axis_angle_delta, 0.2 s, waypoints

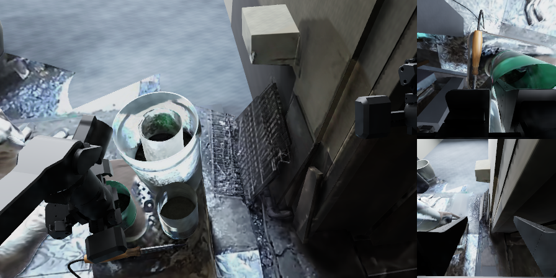R 353 -307 276, 74 1 -67, 0 -100 -2, 86. L 300 196 87, 3 -13 -99, 98 18 1, 2. Camera 13 52 700, 60 -8 -80, -14 -99 0

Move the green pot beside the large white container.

right position: 0.0 0.0 0.0
left gripper: 3.4
